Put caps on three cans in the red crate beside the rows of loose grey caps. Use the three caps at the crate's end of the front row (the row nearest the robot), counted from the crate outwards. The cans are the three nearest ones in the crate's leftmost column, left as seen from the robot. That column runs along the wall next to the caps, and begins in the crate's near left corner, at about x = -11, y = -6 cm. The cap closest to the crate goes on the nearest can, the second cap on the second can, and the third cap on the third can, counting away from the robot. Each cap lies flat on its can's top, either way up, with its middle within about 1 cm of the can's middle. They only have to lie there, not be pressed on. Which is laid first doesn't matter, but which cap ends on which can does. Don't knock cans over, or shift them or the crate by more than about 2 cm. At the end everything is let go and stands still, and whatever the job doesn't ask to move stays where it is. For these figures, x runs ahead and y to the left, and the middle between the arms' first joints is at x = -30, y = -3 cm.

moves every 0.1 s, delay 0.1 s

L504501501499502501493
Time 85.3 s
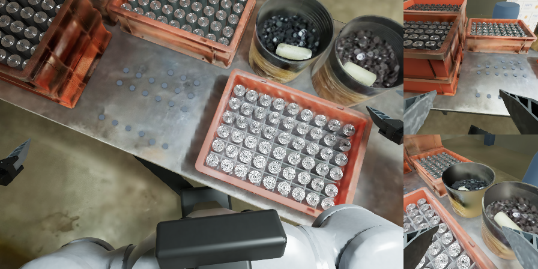C578 R600632297463558573590501545079e603604176 L400632277522557579596501472079e419591157

L507503503499504502493
L517507507498509505490
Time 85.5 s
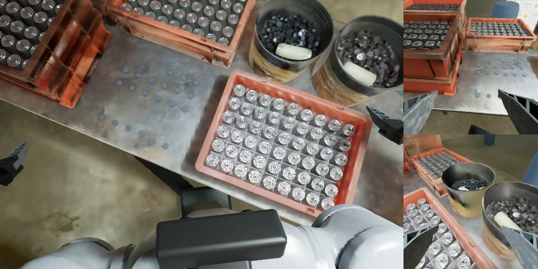C578 R600632297463558573590501545079e603604176 L401632277523558578595502470074e418591157

L524510509496513507493
L534515512494518509489
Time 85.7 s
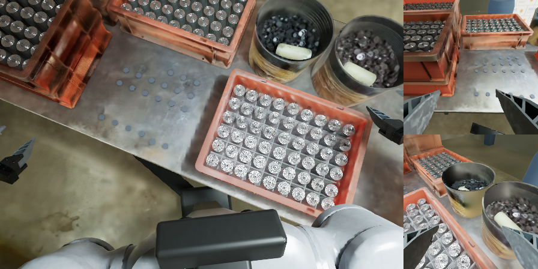C578 R600632297463558573590501545079e603604176 L404634279526561575593506464068e416590159

L539519515494522512492
L543523515493525513489
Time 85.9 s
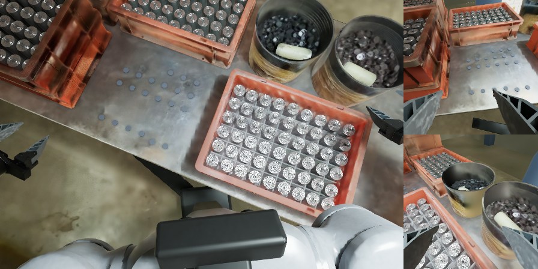C578 R600632297463558573590501545079e603604176 L411638281530566569587511451061e411589163

L543525515492526513493
L542528514492526513490
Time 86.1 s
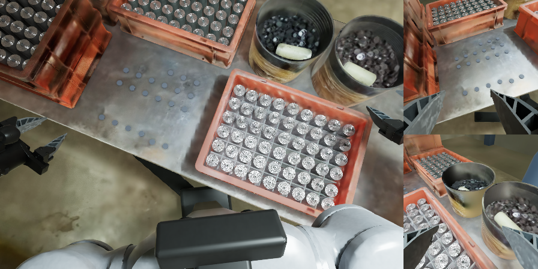C578 R600632297463558573590501545079e603604176 L419643284535573560575517436055e404587170

L540531513492526513492
L538533511492526513489
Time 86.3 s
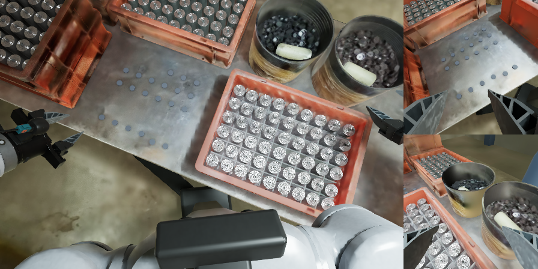C578 R600632297463558573590501545079e603604176 L427649287537579549560520423048e397586180

L535534510492527513492
L532537509492527513490
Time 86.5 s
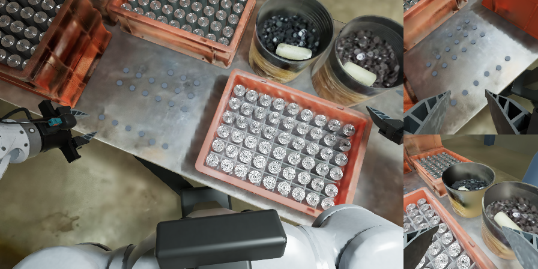C578 R600632297463558573590501545079e603604176 L434656289536586537542520412041e391586192

L531539509492526513493
L529541508492525513500
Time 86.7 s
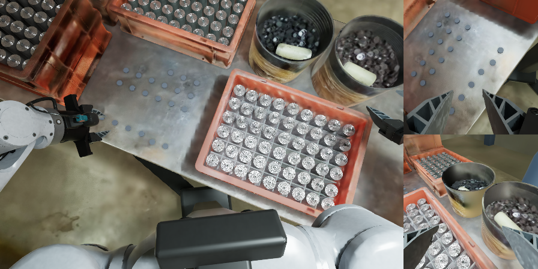C578 R600632297463558573590501545079e603604176 L439663291533591526523519404035e388589206

L527544506492526513500
L523545504492525513500
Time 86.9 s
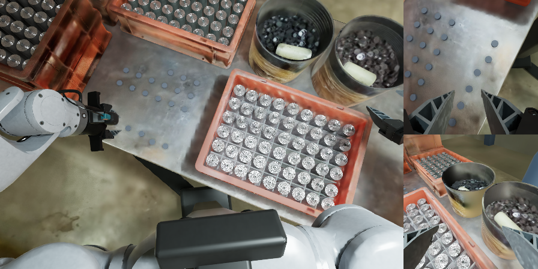C578 R600632297463558573590501545079e603604176 L444672293526595516503515401033e387592220

L521544503492523512500
L517537502494519509500
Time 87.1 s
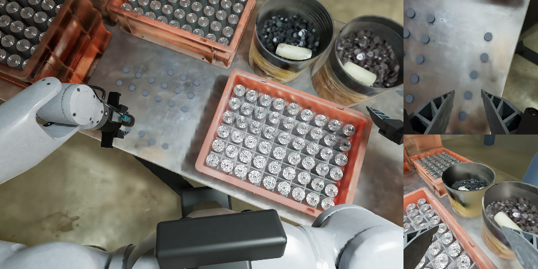C578 R600632297463558573590501545079e603604176 L448681294519598507484510402033e389596232

L513531500495516508500
L507522499496510506500
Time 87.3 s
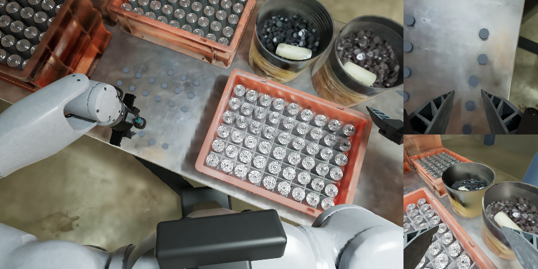C578 R600632297463558573590501545079e603604176 L451688294512599501471505404033e392599242

L506514499497506503500
L502507500499503501500
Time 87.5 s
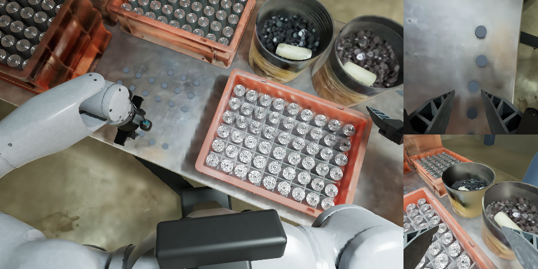C578 R600632297463558573590501545079e603604176 L452691294509600498465501406033e394600246

L501503499
hold
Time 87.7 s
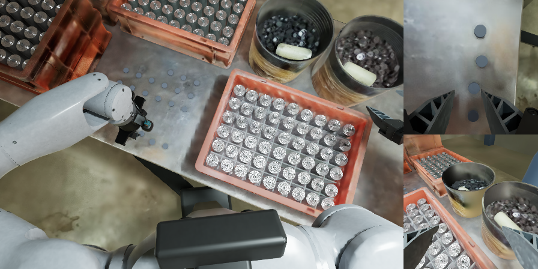C578 R600632297463558573590501545079e603604176 L452692294508600497464500407033e394601247

hold
L499507496
L498513492
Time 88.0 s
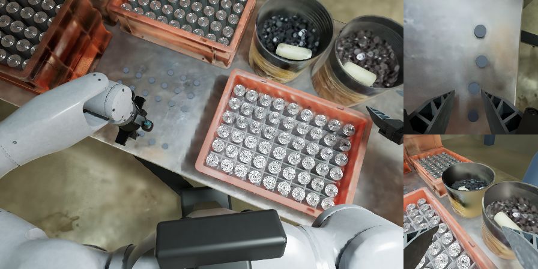C578 R600632297463558573590501545079e603604176 L452693294508600498464501407033e394601247

L497516492
L498517495
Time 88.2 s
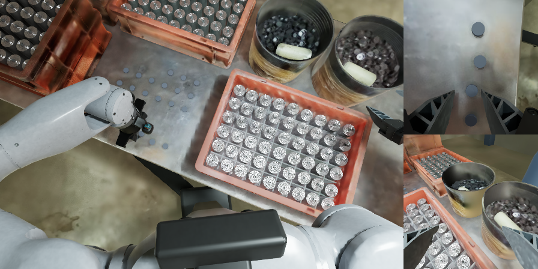C578 R600632297463558573590501545079e603604176 L452696293508600498464501407033e394602247

L499512497
L500508498
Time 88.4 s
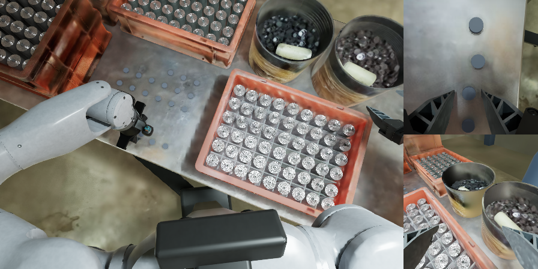C578 R600632297463558573590501545079e603604176 L451698292508600497464501407033e394602247

L500504500500500500477
L500502499499500500477
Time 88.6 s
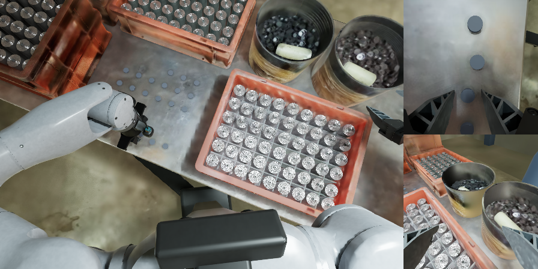C578 R600632297463558573590501545079e603604176 L451700292508600497464500407028e394603247

L501501499500500500488
L501500500500500500494
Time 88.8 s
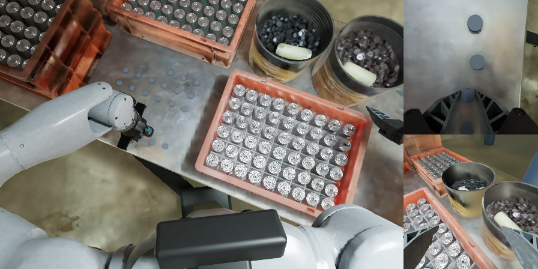C578 R600632297463558573590501545079e603604176 L451700292508600497464500407017e395603247

L500500499500500500494
L500501499500500500494
hold
L501492499
L502483499
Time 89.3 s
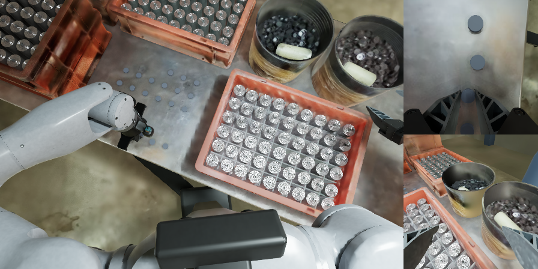C578 R600632297463558573590501545079e603604176 L452700292508600497464500407017e394603247

L512463502
L521448504
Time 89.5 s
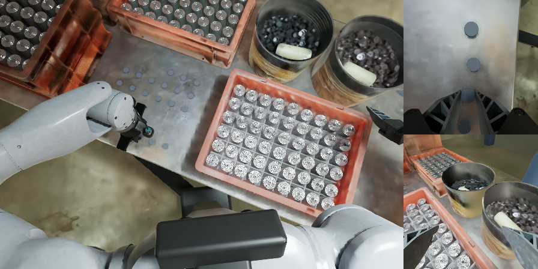C578 R600632297463558573590501545079e603604176 L452695291508600496464499407017e394601247

L539444505
L552448504
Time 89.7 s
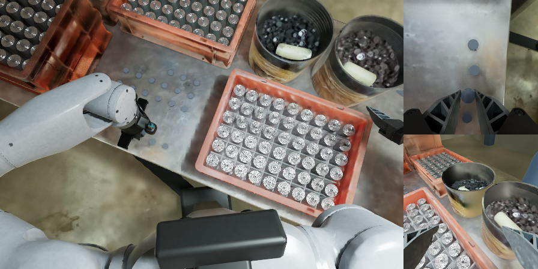C578 R600632297463558573590501545079e603604176 L458685291508600496465499406017e395599249

L563457503
L567463504
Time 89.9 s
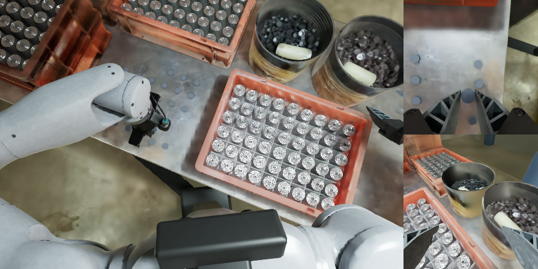C578 R600632297463558573590501545079e603604176 L469675291508600496466499406017e399597256

L571471502e546483553
L573477502e554481551
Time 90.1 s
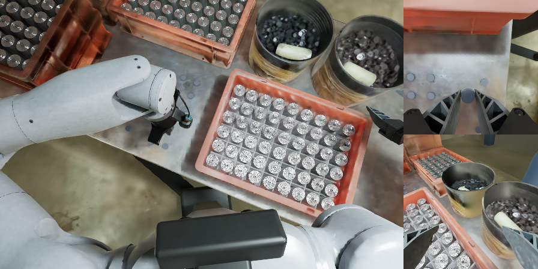C578 R600632297463558573590501545079e603604176 L483668290508600496465499406017e407595266

L567485502
L564490501
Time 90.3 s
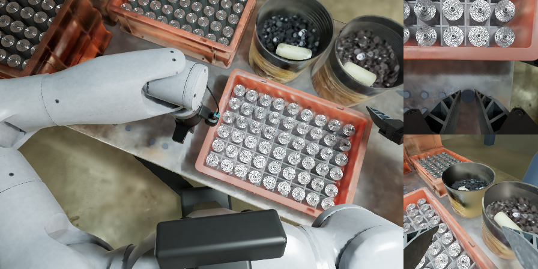C578 R600632297463558573590501545079e603604176 L497664290508600496465500406017e417591275

L547494501
L526497505502501502490
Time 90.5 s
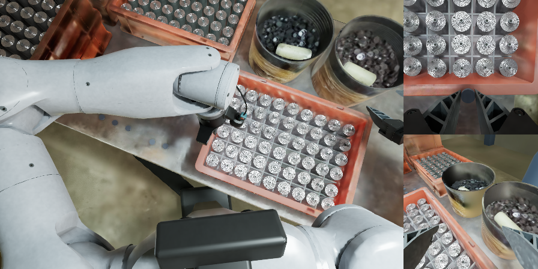C578 R600632297463558573590501545079e603604176 L509663289510599495464499407017e428587281

L512499503
L503499502501500501504
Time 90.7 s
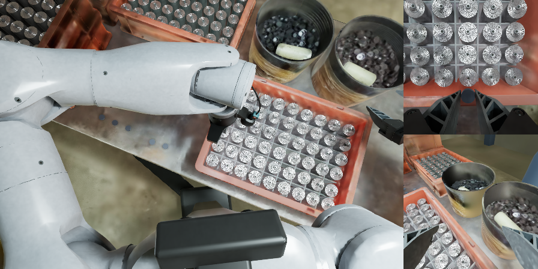C578 R600632297463558573590501545079e603604176 L514663290508600496464499407017e433583283

hold
L500499501501500500490
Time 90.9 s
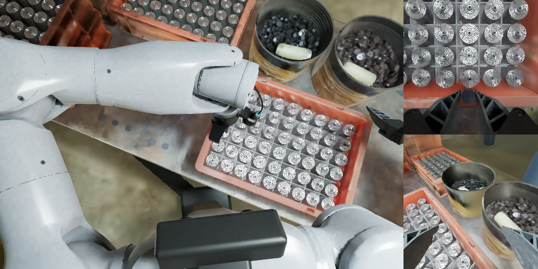C578 R600632297463558573590501545079e603604176 L514663290508600497464500407017e434582284

hold
L500500500500500500504
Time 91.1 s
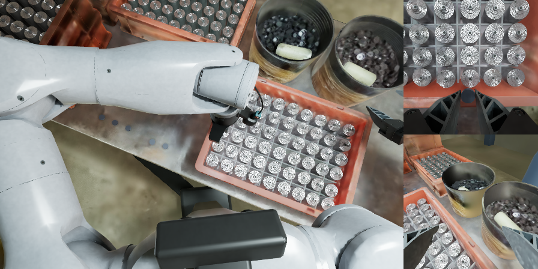C578 R600632297463558573590501545079e603604176 L514663290508600497464500407017e434582284

hold
L503505498500500500490
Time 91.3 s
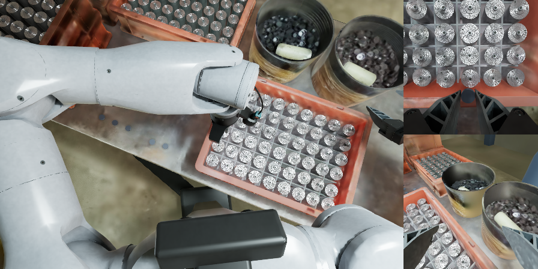C578 R600632297463558573590501545079e603604176 L514663290508600497464500407017e434582284

L505511495
L505518495500500500504
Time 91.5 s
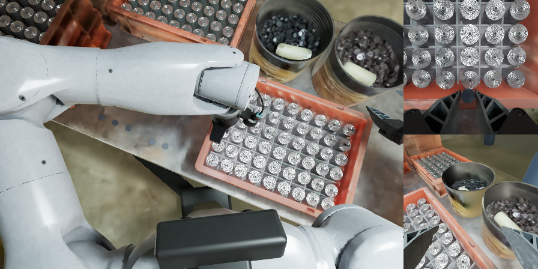C578 R600632297463558573590501545079e603604176 L515664290508600497464500407017e435582284

L503523495
L501523496499500500490
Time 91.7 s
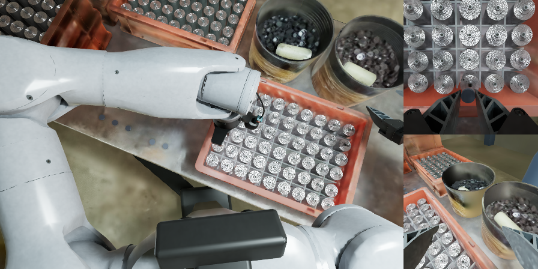C578 R600632297463558573590501545079e603604176 L516667289508600498464501407017e436583284

L500520498e507500502
L500515500500500500504e507494502
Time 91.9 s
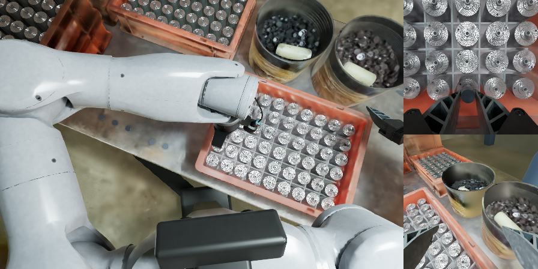C578 R600632297463558573590501545079e603604176 L516672288509600497464500407017e437585285

L499510501
L500506500500500500490
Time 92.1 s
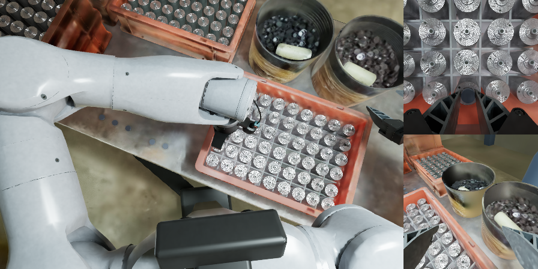C578 R600632297463558573590501545079e603604176 L516675289508600497464500407017e438584285

L500504500
L500502500500500500514e507487501
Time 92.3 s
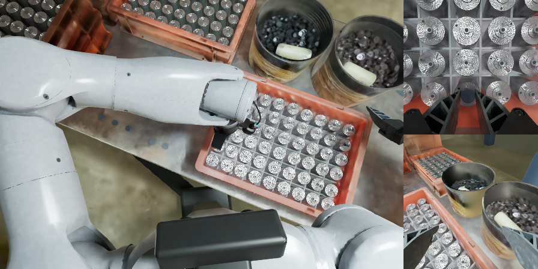C578 R600632297463558573590501545079e603604176 L516676288508600497464500407017e439584285

L500501500500500500508e508483501
L499500503
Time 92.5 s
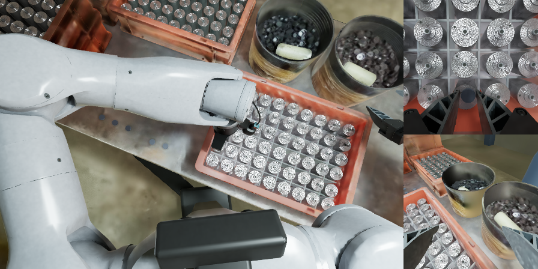C578 R600632297463558573590501545079e603604176 L516676288509600496464500407023e439582285

hold
hold
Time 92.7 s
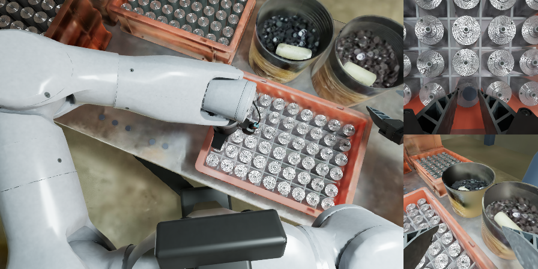C578 R600632297463558573590501545079e603604176 L516676288508600497464500407025e440580285

hold
hold
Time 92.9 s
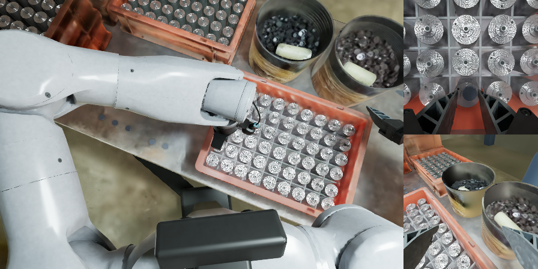C578 R600632297463558573590501545079e603604176 L516676288508600497464500407025e440581285

L500492501
L500485500
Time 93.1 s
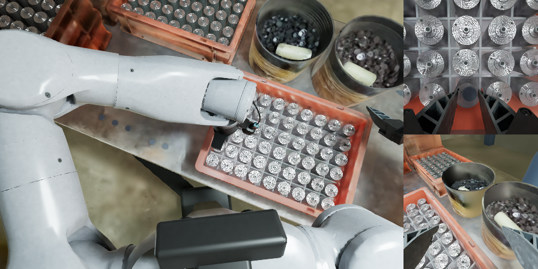C578 R600632297463558573590501545079e603604176 L516676288508600497464500407025e440580285

L497471500
L492460500e496456488
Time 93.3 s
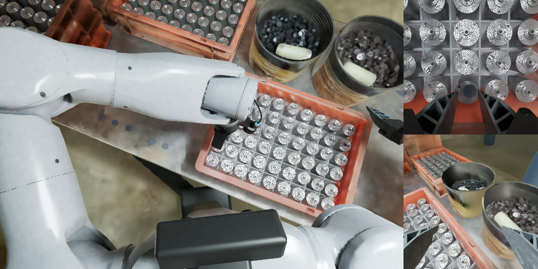C578 R600632297463558573590501545079e603604176 L516672288508600496464500407025e440577284

L476469501e484455482
L458484503
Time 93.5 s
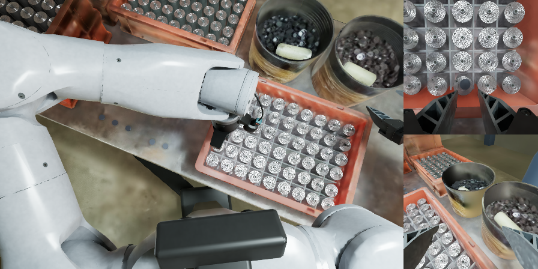C578 R600632297463558573590501545079e603604176 L514664287509599496463499407025e437569282

L444505497500499501508
L438517496500500501508
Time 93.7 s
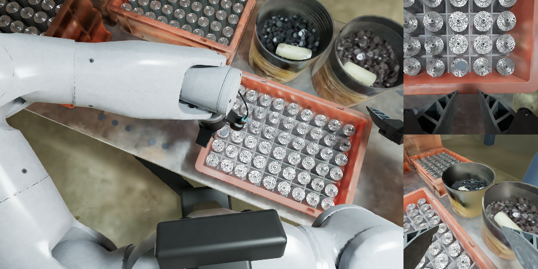C578 R600632297463558573590501545079e603604176 L504662288509600497463501407026e431564278

L437527494e460498474
L439531493e464502475
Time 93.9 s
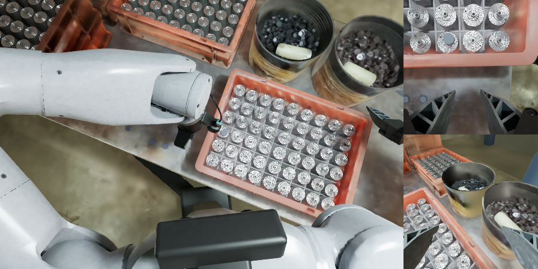C578 R600632297463558573590501545079e603604176 L492667288508600497462501407032e422564273

L441537494
L445541493
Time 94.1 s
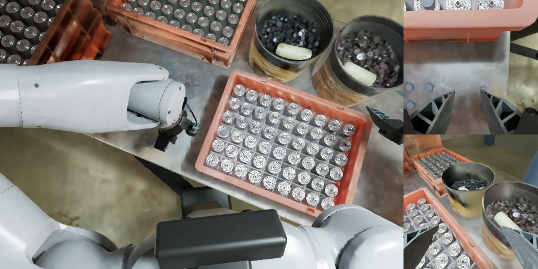C578 R600632297463558573590501545079e603604176 L480674287508600498462501408032e415565268

L454542492
L462542493
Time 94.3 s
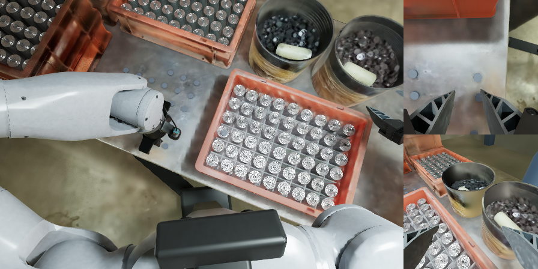C578 R600632297463558573590501545079e603604176 L470682287508600498462501408032e410568265

L476532495
L487522495
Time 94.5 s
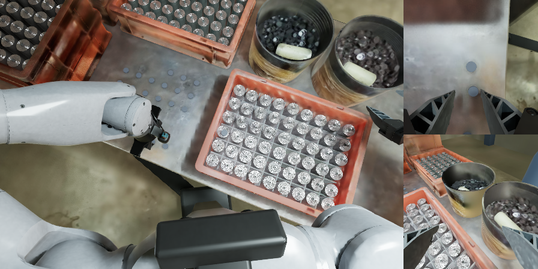C578 R600632297463558573590501545079e603604176 L463690286508600498462501407032e408571264

L495510498
L498504498
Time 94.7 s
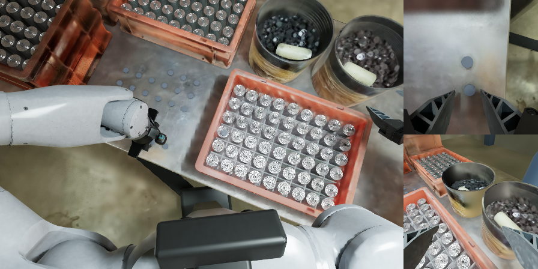C578 R600632297463558573590501545079e603604176 L461693285508600497463500407032e407573264

hold
hold
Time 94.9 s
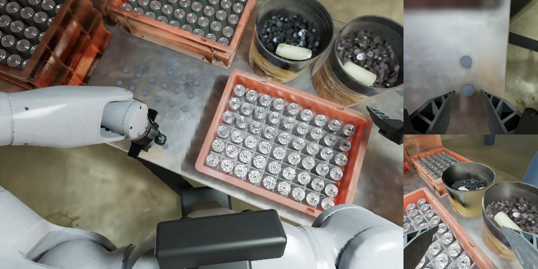C578 R600632297463558573590501545079e603604176 L461693285508600497463500407032e407573265

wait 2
L499506500
L498511500
L498513499
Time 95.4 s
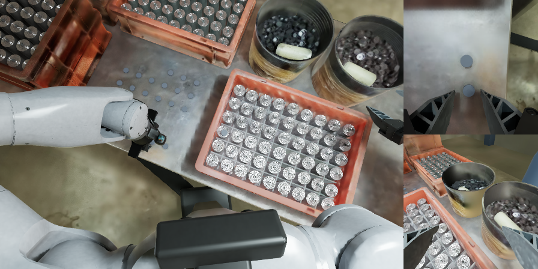C578 R600632297463558573590501545079e603604176 L461695286508600497463500407032e407574265

L499514499
L500510499
